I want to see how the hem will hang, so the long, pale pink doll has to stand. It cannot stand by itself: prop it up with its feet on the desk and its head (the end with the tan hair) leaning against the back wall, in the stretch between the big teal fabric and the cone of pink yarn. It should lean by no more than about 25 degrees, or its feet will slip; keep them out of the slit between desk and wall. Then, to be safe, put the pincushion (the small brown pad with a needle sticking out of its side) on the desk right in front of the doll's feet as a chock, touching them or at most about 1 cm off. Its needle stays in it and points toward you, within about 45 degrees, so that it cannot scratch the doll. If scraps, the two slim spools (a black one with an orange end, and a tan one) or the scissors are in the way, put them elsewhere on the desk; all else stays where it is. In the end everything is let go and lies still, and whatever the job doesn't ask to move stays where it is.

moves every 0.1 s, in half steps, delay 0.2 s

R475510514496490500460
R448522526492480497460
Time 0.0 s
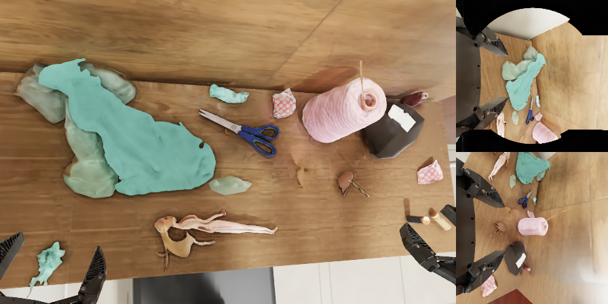C574 R631629245475559576595501530106e635584117 L467631239520560577598496478108e483589112

R416528545488470495460e614530581
R399536554487464493473e629542621
R387538561487456491489
R382540565485456491500
R384538571487458487500
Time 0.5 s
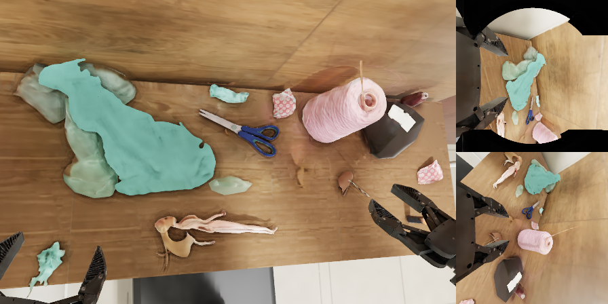C574 R612638254461569560585503553062e651591138 L467631239520560577598496478108e483589112

R386536573489458485500
R386536571487458483500
R388536573487460481500
R387536577488462479500
R387536579488464475500e425468703
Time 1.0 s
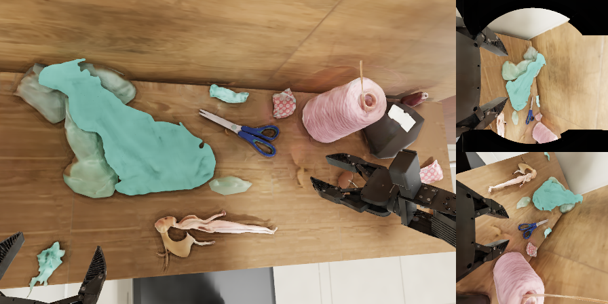C574 R583651269454582533561503579061e657599187 L467631239520560577598496478108e483589112

R394534576490466473500e409452683
R408532575492470471500
R431526559494480473500
R450518548496486478500
R476508526497494488500
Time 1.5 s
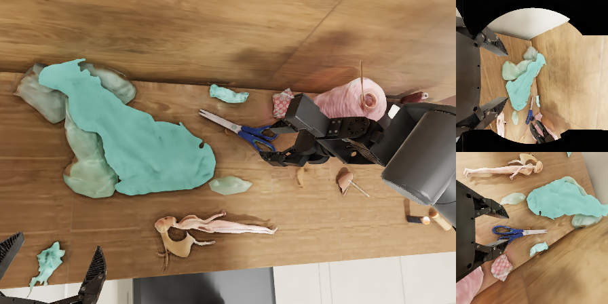C574 R559661285468594512539501592061e639593227 L467631239520560577598496478108e483589112

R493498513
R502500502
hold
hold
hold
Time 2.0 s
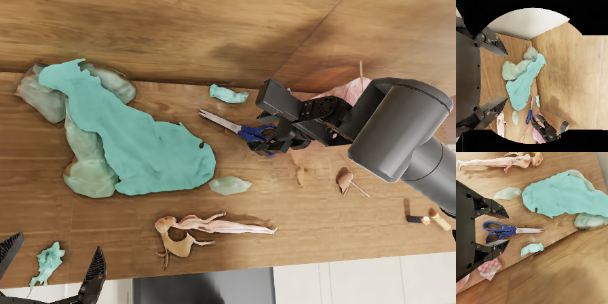C574 R556662289472596510537501593061e630589235 L467631239520560577598496478108e483589112

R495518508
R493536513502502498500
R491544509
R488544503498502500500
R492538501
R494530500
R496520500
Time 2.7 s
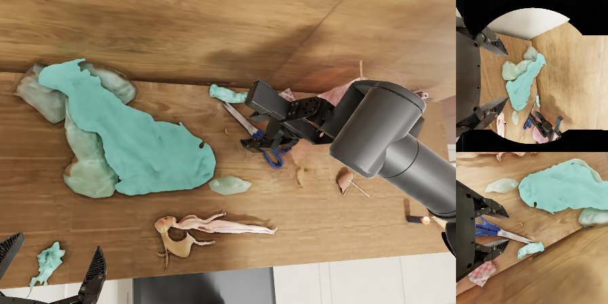C574 R554671292473596511538500592061e627591235 L467631239520560577598496478108e483589112

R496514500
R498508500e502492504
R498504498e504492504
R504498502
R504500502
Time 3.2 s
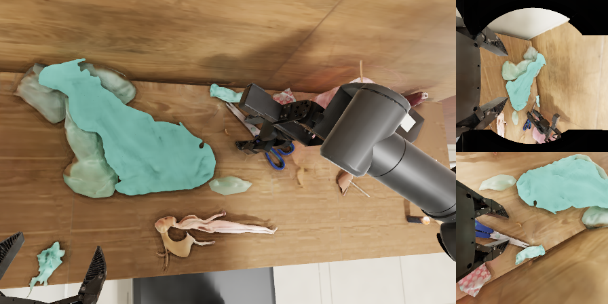C574 R553674291473596511538500592061e625592235 L467631239520560577598496478108e483589112

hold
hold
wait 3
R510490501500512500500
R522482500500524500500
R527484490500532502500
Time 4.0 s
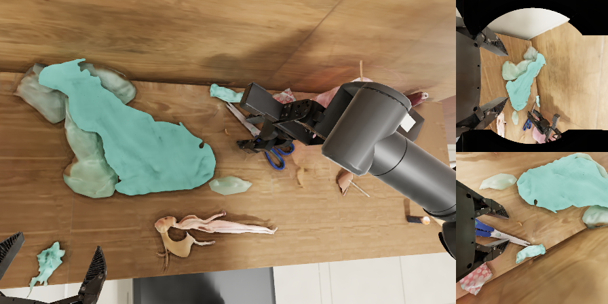C574 R555673292475596513542499591061e626593233 L467631239520560577598496478108e483589112

R532492480500538504500
R528502474498534504500
R526508478498528504500
R525512492498520502500
R517518491498512500500
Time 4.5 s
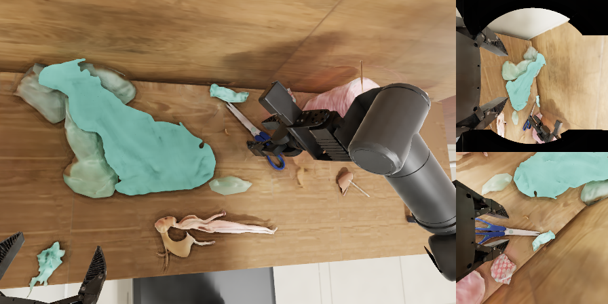C574 R562671289478595520566499576061e627599227 L467631239520560577598496478108e483589112

R507514493498506500500e512496499
R501510492e516490505
R512506503
R504502502
hold
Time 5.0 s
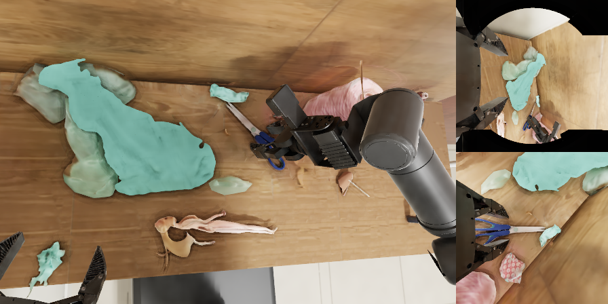C574 R565674288479596520570500572061e629600225 L467631239520560577598496478108e483589112

hold
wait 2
R500500500500502500460
R500500500500502500460
R498502496500500500460
R500502496500500500466
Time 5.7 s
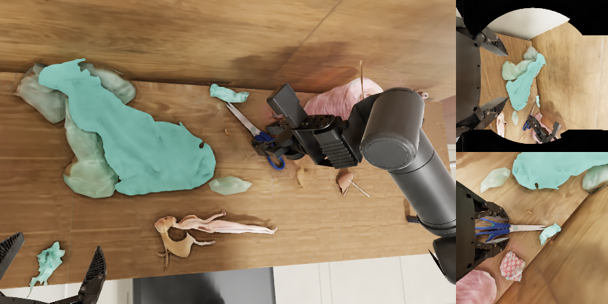C574 R565674288479596521570500571033e629600226 L467631239520560577598496478108e483589112

R500502498500500500469
R500502498500500500469
R500502498500500500469
R505482492
R511462487
R523450466502492502490
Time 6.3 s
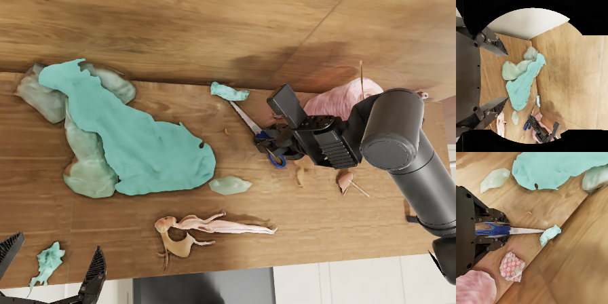C574 R566673287480596520570500571032e632600225 L467631239520560577598496478108e483589112

R540450447502486500490
R558472424502482498490
R562490409502478500490
R563500395502482500490e609458441
R563500393502488498490e601450436
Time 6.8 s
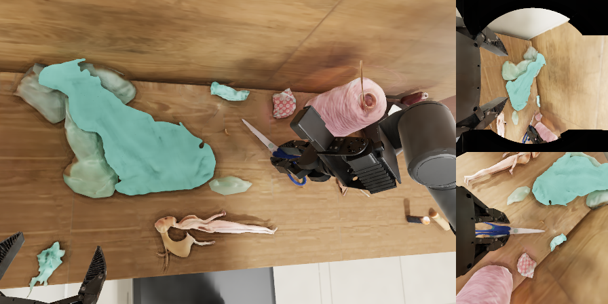C574 R575665270476595517561501580032e647595218 L467631239520560577598496478108e483589112

R565502391500492498490
R561504391
R554514402
R547522412
R531534440
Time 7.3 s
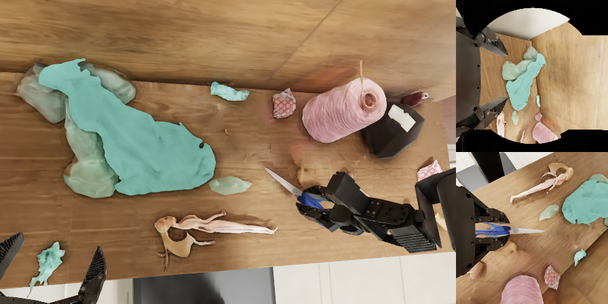C574 R590666245475595517556500583032e668584202 L467631239520560577598496478108e483589112

R519542461
R505530484
R503516492
R500506502
R498504504
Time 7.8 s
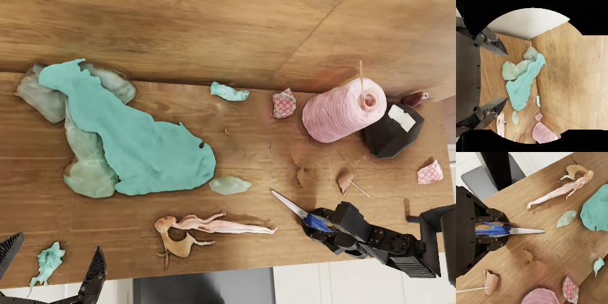C574 R595673236475596516556500583032e674579194 L467631239520560577598496478108e483589112

R498502504
R500502504
R500502504
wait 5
R500500504500500498523
R500500504500500498523
R498474502500500498520
